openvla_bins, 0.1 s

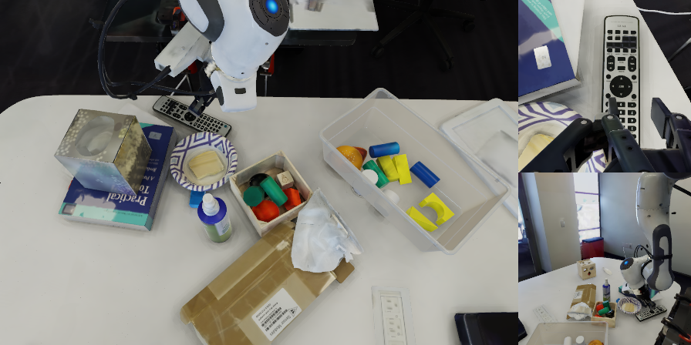R -136 -157 753, -45 20 87, 44 -80 41, 37. Camera 687, 0 -45 -89

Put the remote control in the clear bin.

126 129 133 128 128 128 193
